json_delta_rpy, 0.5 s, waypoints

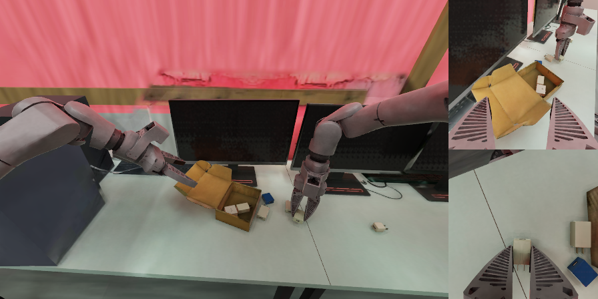R 500 -251 33, -13 7 -99, 43 90 0, 34. L 535 163 196, 34 -62 -71, -88 -48 0, 119. Base. Camera 49 24 607, 84 2 -54, 3 -100 1

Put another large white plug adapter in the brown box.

{"right": {"position": {"x": 2.8, "y": -2.6, "z": 46.3}, "rotation": {"roll": -0.2, "pitch": -0.1, "yaw": -18.5}, "grip": 0.00}, "left": {"position": {"x": 0.0, "y": 0.1, "z": 0.1}}}
